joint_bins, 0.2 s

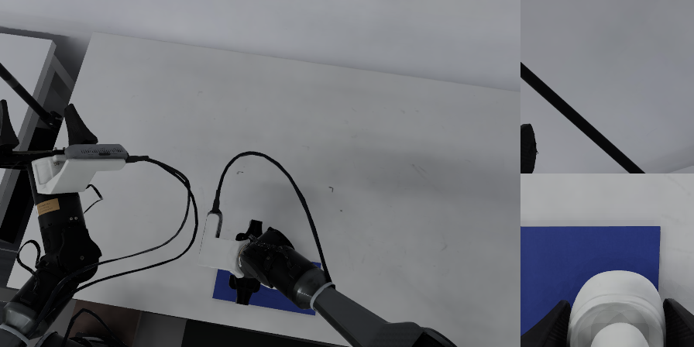R joints 57 111 -74 8 45 -40, 209 52 48, 5 21 -98, 100 0 6, 48. L joints -13 63 -30 -51 -52 87, 329 362 331, 88 44 16, 41 -58 -70, 88. Camera 85 -2 930, 33 6 -94, 17 -99 0

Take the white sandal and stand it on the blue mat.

128 130 130 128 124 127 13 128 128 128 128 128 128 254
